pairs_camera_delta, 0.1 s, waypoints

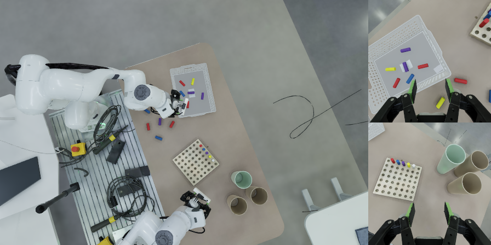R 84 352 1169, 46 -19 87, 77 57 -28, 66. L -28 -86 1334, 44 11 89, -26 97 1, 65. Camera 1437, 0 -14 -99

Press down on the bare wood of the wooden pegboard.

R: position x=-5 y=-12 z=+29 rotation rx=-1.8 ry=+0.7 rz=-0.1 grip=-41 | L: position x=-14 y=+1 z=+5 rotation rx=+2.9 ry=-4.2 rz=+3.4 grip=-41
